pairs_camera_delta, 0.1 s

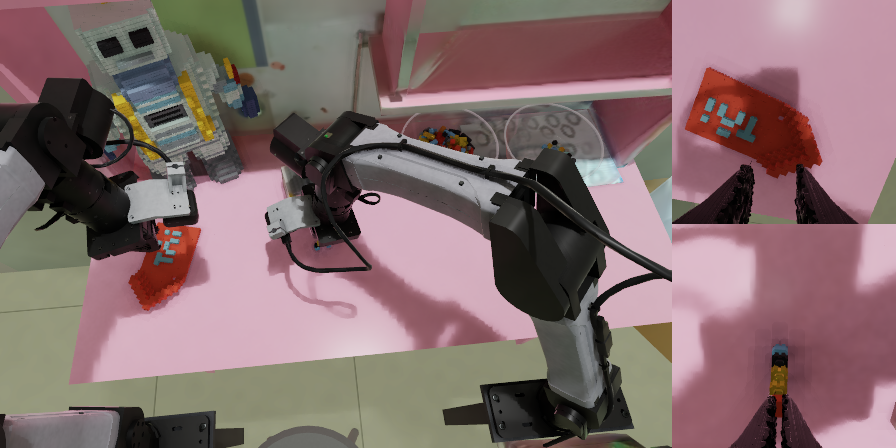R -18 19 720, -12 46 88, -31 -86 41, 6. L -259 21 594, 13 40 91, 28 86 -42, 24. Camera 704, 0 -43 -90

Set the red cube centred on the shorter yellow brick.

R: position x=+0 y=+0 z=+0 grip=-4 | L: position x=+0 y=+0 z=+0 grip=+1
